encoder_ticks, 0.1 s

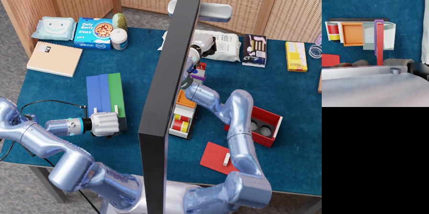R joints 95 -103 76 -66 8 98 -116, 527 -62 276, 0 1 -100, 99 -15 0, 23, tips -23 84 132, -28 126 132, -29 83 76, -47 87 73, -63 88 64. L joints -30 -59 3 -91 133 60 11, 268 240 95, -7 -1 -100, 29 -96 -1, 17, tips 32 89 131, 37 126 130, 36 85 76, 53 87 71, 71 91 66. Camera -339 -48 1463, 48 7 -87, 15 -99 0
3134,878,2914,1298,2141,3165,729,23,-23,84,132,-28,126,132,-29,83,76,-47,87,73,-63,88,64,1705,1373,2080,1012,3561,2730,2178,17,32,89,131,37,126,130,36,85,76,53,87,71,71,91,66

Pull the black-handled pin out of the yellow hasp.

3134,878,2914,1298,2141,3165,729,30,-23,85,132,-28,126,132,-29,83,76,-47,87,73,-63,88,64,1712,1376,2081,997,3560,2725,2192,9,32,89,131,37,126,130,36,85,76,53,87,71,71,91,66
